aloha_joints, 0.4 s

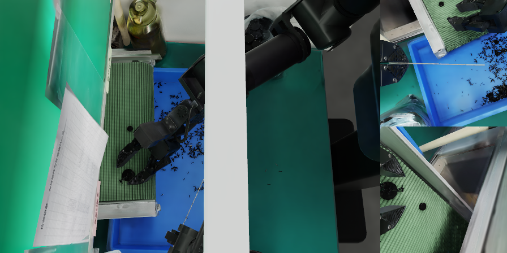R joints -12 -2 33 -90 -2 38 5, 506 87 207, 65 49 -58, 60 -80 0, 46. L joints -125 65 -146 -141 11 44 -38, 368 239 336, 25 -7 -97, -88 39 -26, 1. Camera 345 203 1122, 0 -25 -97, -100 -2 0
[-2.190, 1.139, -2.550, -2.469, 0.194, 0.776, -0.662, 0.01, -0.206, -0.034, 0.584, -1.568, -0.038, 0.658, 0.095, 0.44]

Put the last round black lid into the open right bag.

[-2.190, 1.139, -2.550, -2.469, 0.194, 0.776, -0.662, 0.00, -0.254, -0.092, 0.658, -1.514, -0.162, 0.606, 0.015, 0.45]
